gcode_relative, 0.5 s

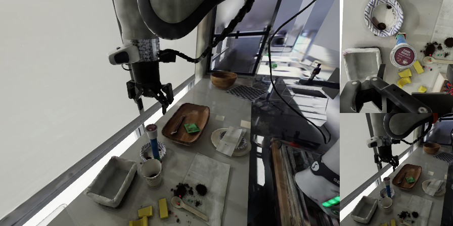R 601 206 358, 3 -2 -100, -98 -19 -3, 88. Camera 362 467 579, 45 -70 -56, -86 -51 -6

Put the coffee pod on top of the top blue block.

G91 G1 X-0.3 Y0.1 Z-0.3 A0.1 B0.3 C-0.2 S88.3
